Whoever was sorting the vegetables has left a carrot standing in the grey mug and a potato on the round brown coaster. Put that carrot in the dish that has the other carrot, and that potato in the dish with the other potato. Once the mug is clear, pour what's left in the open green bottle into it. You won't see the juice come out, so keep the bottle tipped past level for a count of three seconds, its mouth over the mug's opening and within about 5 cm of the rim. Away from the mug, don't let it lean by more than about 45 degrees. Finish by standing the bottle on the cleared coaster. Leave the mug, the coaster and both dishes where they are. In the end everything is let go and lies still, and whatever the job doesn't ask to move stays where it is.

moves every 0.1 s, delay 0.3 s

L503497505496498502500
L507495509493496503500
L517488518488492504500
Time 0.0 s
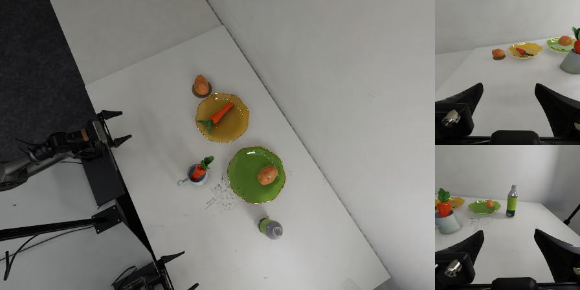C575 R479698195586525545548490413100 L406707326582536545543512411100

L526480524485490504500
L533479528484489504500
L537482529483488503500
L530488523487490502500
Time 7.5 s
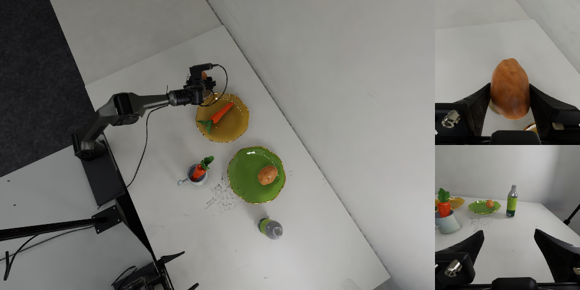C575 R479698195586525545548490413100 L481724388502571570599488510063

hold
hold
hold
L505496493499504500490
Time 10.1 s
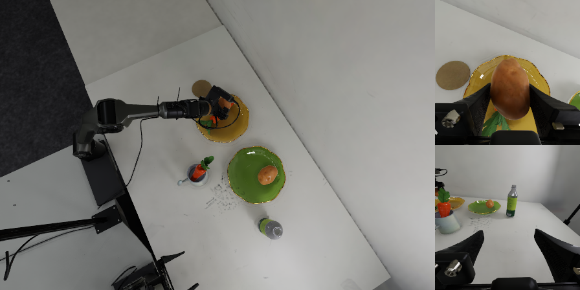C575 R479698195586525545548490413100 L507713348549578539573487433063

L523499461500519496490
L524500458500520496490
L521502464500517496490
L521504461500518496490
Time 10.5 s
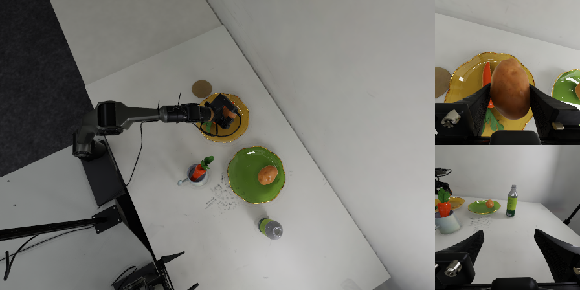C575 R479698195586525545548490413100 L512713338557577529559486420063

L522505459501519495490
L519505464501517495490
L520505461501518495490
L521506458501519495490
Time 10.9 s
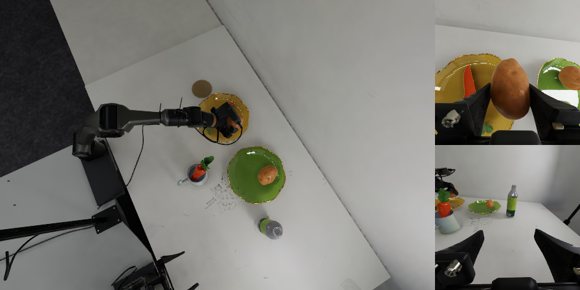C575 R479698195586525545548490413100 L517713327563576517542485410063

L518505465501516495490
L518507462501517494490
L519508459502518494490
L517507465502515494490
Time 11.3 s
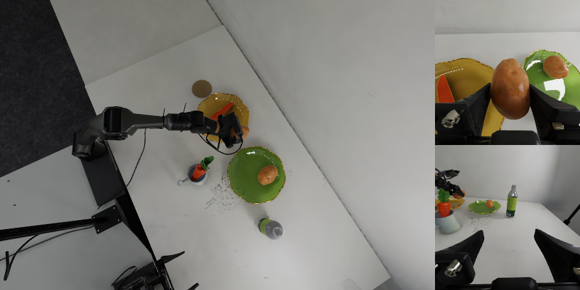C575 R479698195586525545548490413100 L522714316568573504522484404063

L516510463502517494490
L517512460502518493490
L515510468501515494490
L514514467501515494490
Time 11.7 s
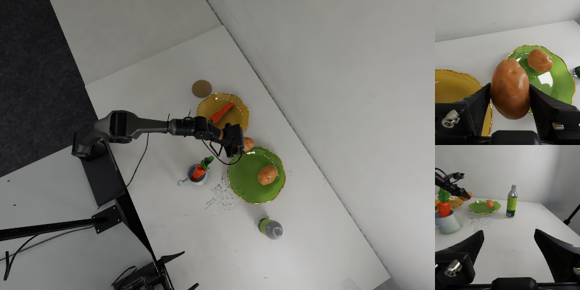C575 R479698195586525545548490413100 L526716305571570492503485401063

L513516467501515494490
L511516470502514494490
L508519474501512496490
L506520479500509497490
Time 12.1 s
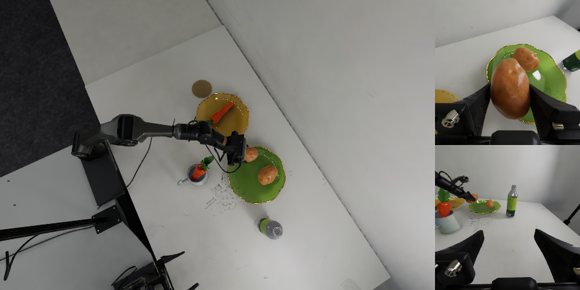C575 R479698195586525545548490413100 L530719296572566479484487402063

L505519484500507498490
L503517486500505498490
L502513488500504499490
L502512490
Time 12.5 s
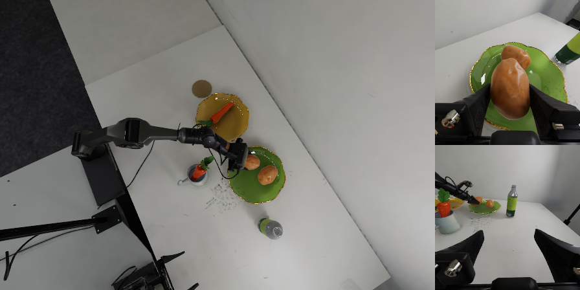C575 R479698195586525545548490413100 L533725289572563470470490405063

L502513493
L501514494
L501514495
L501513495
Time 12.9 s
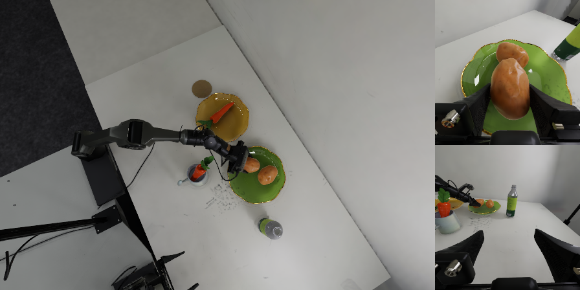C575 R479698195586525545548490413100 L533727287572562468466491406063

L501511496499499500524
L501510496499499500524
L501509497499499500520
L500510497
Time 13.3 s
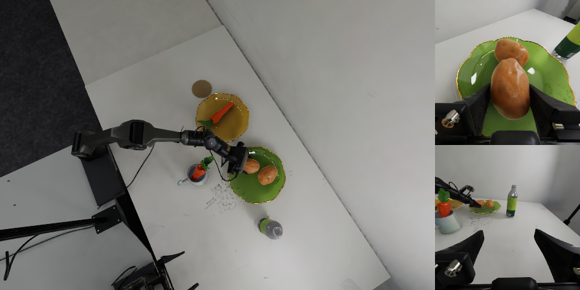C575 R479698195586525545548490413100 L533729287571562467465491407065

L500510497
L500510498
L499509497
L499506497
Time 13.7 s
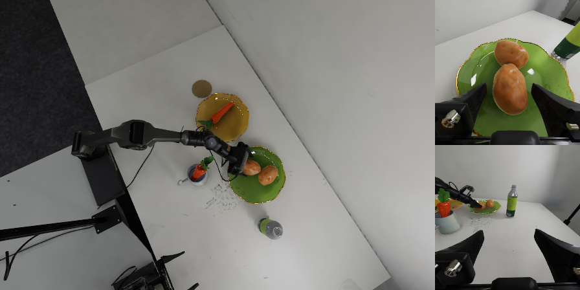C575 R479698195586525545548490413100 L534729286572561467465491407087

L500503499
L499502499
hold
hold
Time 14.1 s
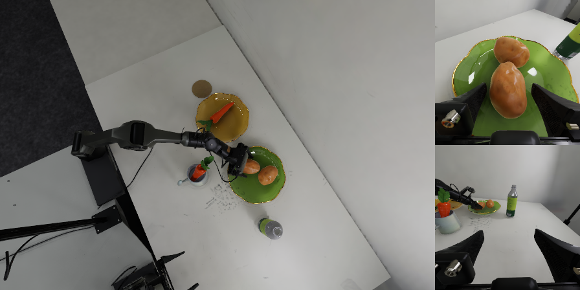C575 R479698195586525545548490413100 L534731286572561467466491407087

hold
hold
L494494502
L489486505
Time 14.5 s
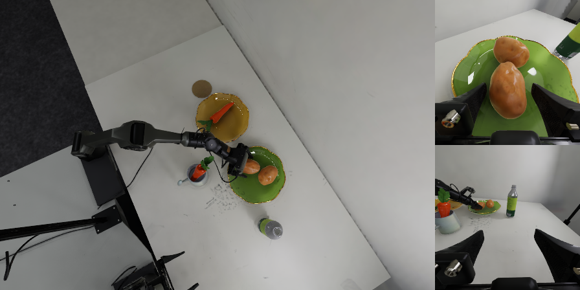C575 R479698195586525545548490413100 L534731286572561467466491407087

L487471507498499500500
L488456509496497498500
L499442506491493498514
L509432503486489497514
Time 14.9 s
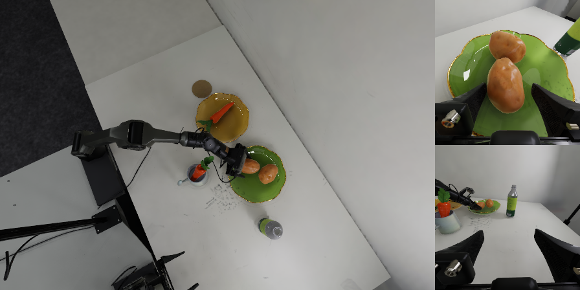C575 R479698195586525545548490413100 L531731285571563467465489407087

L508425498485488499507
L502421495486489500500
L484425494494491503500
L470431491500493506500
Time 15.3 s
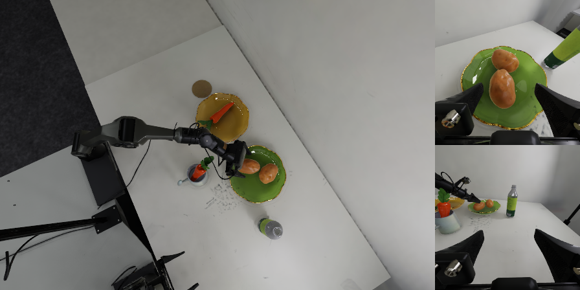C575 R479698195586525545548490413100 L531716286574559467473480406100

L460449493506496507500
L456466497509497508500
L455479500510498508500
L470487502507498506500
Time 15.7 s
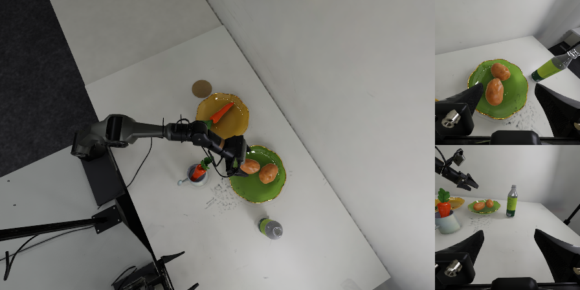C575 R479698195586525545548490413100 L527694283574560470485472405100

L469489503506497504500
L465491504506497504500
L457491504507496505500
L470489503506497502500
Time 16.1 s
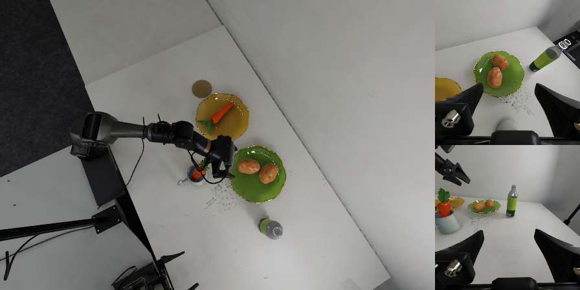C575 R479698195586525545548490413100 L514689282569569477489479403100

L469491503504496501500
L465496503504495501500
L460499503504493502500
L473495503503495499500
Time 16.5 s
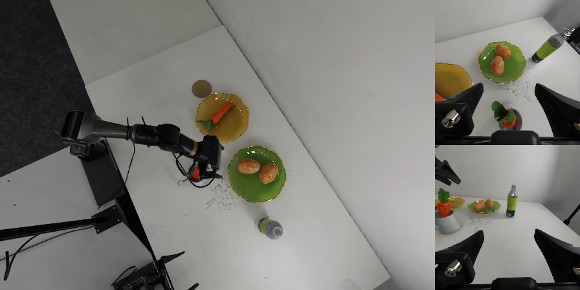C575 R479698195586525545548490413100 L502688282564575483493484402100

L474497502503495498500
L473502501502496497500
L471504499502496498500
L476503499502496497500
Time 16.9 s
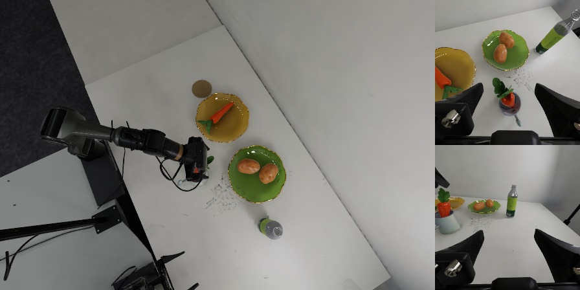C575 R479698195586525545548490413100 L489690282561578489500487401100

L483501499502497497500
L487500499501499496500
L491499500501500497500
L493498499501500497500
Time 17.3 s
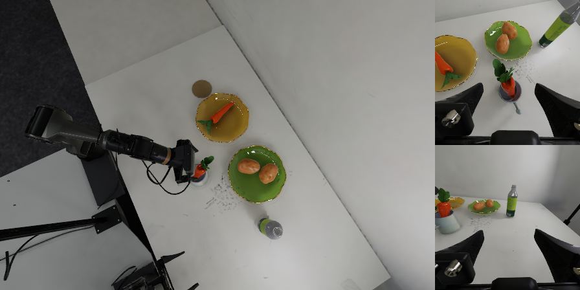C575 R479698195586525545548490413100 L479695281560579494504489401100

L495496499501500496500
L496496499501500496500
L496495500501500496500
L496495500501500497500
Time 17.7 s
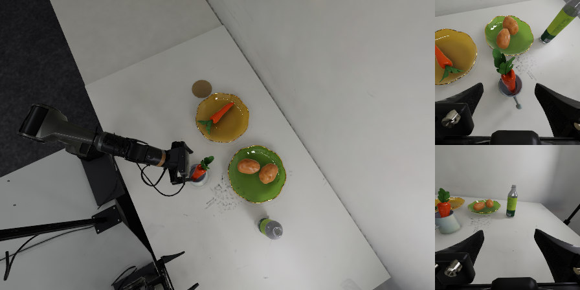C575 R479698195586525545548490413100 L475698281560580495505489401100

L497495500501500497500
L499494500501500497500
L501492500500500497500
L503491501500501496500
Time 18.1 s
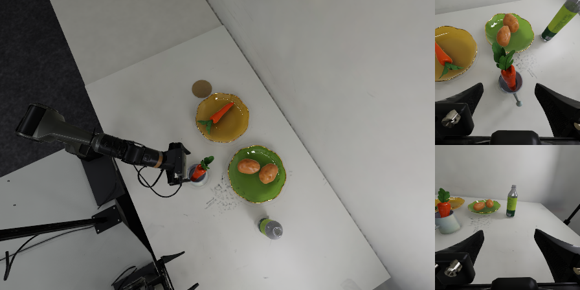C575 R479698195586525545548490413100 L472699280560580495506490401100

L503490501500501496500
L503491501501501496500
L503491502501500497500
L503493501
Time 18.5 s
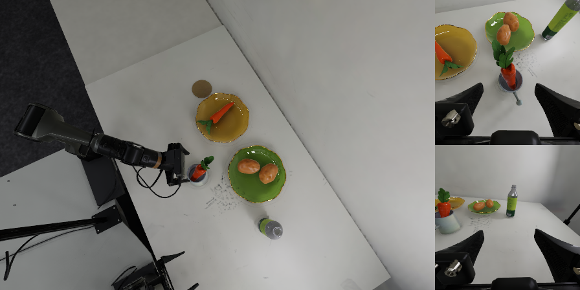C575 R479698195586525545548490413100 L472700280560580496506490401100

L502495501
L502496500
L502496500
L502497500
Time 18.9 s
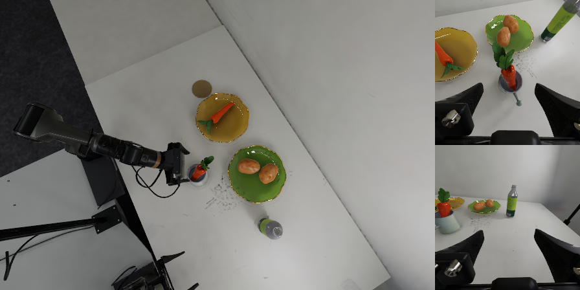C575 R479698195586525545548490413100 L472698280562579496505490401100

L501498500
hold
hold
hold
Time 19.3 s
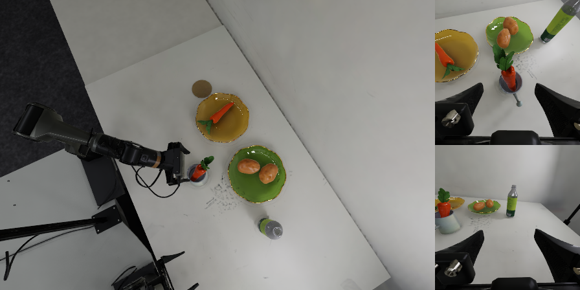C575 R479698195586525545548490413100 L472698280562578496505491401100

L505505499498499500500
L511511498497497500500
L518518497495495500500
L522526497494494501500
L521528498496495501500
L520527500498497501500
L518524501
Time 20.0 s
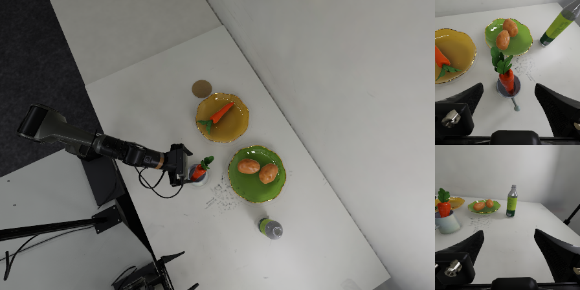C575 R479698195586525545548490413100 L476700279563577495508487401100

L516521502
L513518502
L510516502
L506512503500499501460
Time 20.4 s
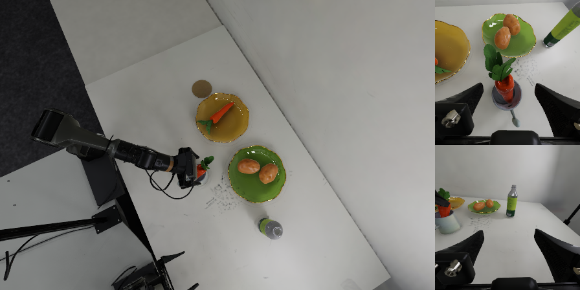C575 R479698195586525545548490413100 L482707278563577495511484402100

L504508503500499501460
L502506503500499501460
L502505503500499501460
L501506503500499501460
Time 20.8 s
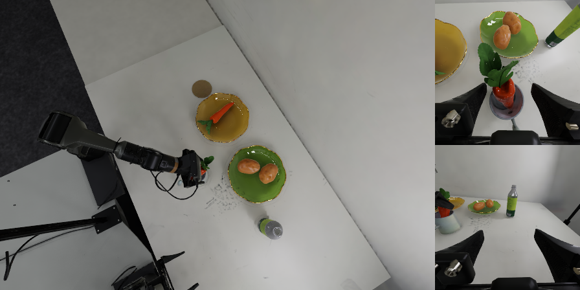C575 R479698195586525545548490413100 L485710278563577495511484402076

L501506503500499501461
L500506503500499501462
L500506502500500501463
L499505502
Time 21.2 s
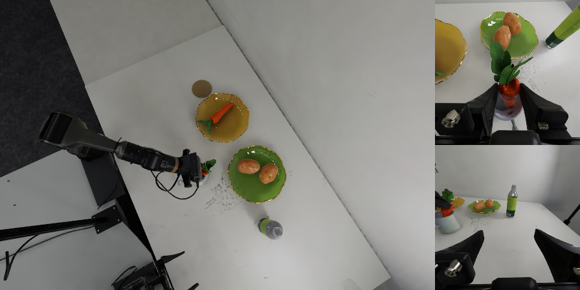C575 R479698195586525545548490413100 L485710278564577495511484402039

L501496503
L502487504
L504472505
L505458505
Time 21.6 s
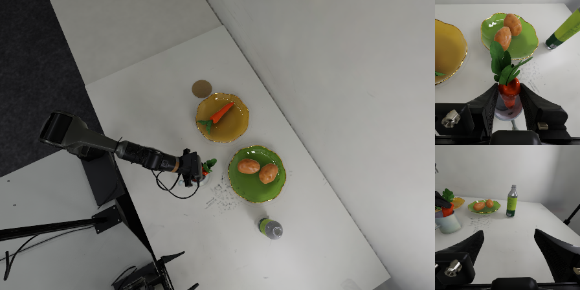C575 R479698195586525545548490413100 L486710278564577495512483402039

L506449504
L505444503500500499490
L504446503
L502450503
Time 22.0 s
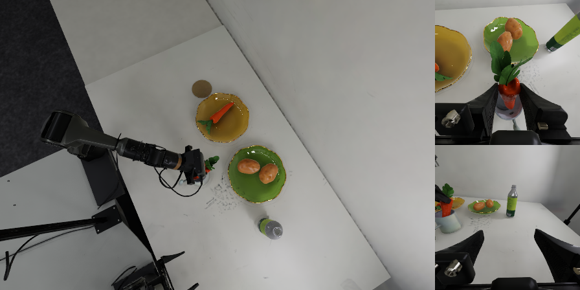C575 R479698195586525545548490413100 L488704280562578496512485402039

L499466501
L497480499
L496489498
L496491498
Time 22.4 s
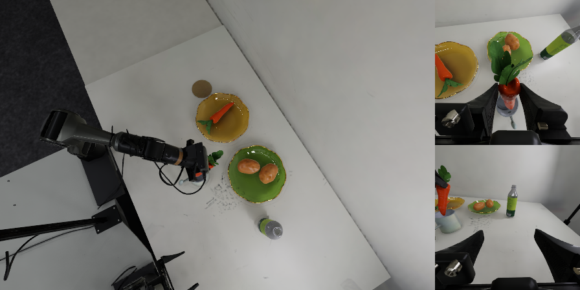C575 R479698195586525545548490413100 L491690282563578497512486402039

L496490498
L497491498
L499493499
L499496499
